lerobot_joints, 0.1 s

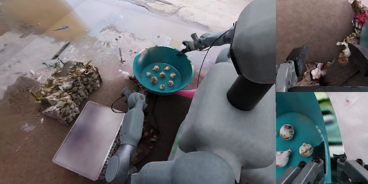R joints -92 18 18 46 91 -14 -36, 274 -772 167, 58 -1 -81, -38 -89 -25, 10. L joints 19 -74 51 -89 -99 20 -49, 459 -159 202, 41 -42 -81, -33 -90 30, 65. Camera 168 295 1145, 23 -47 -85, -90 -44 0
{"right_j1.pos": -92.2, "right_j2.pos": 17.9, "right_j3.pos": 18.5, "right_j4.pos": 45.9, "right_j5.pos": 91.5, "right_j6.pos": -14.4, "right_j7.pos": -35.8, "right_grip.pos": 10, "left_j1.pos": 19.0, "left_j2.pos": -73.5, "left_j3.pos": 51.4, "left_j4.pos": -89.1, "left_j5.pos": -99.5, "left_j6.pos": 19.9, "left_j7.pos": -49.3, "left_grip.pos": 64}

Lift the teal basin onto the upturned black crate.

{"right_j1.pos": -93.0, "right_j2.pos": 17.4, "right_j3.pos": 19.2, "right_j4.pos": 48.4, "right_j5.pos": 92.1, "right_j6.pos": -13.6, "right_j7.pos": -36.6, "right_grip.pos": 0, "left_j1.pos": 18.7, "left_j2.pos": -73.5, "left_j3.pos": 51.8, "left_j4.pos": -89.1, "left_j5.pos": -99.5, "left_j6.pos": 19.7, "left_j7.pos": -49.3, "left_grip.pos": 65}
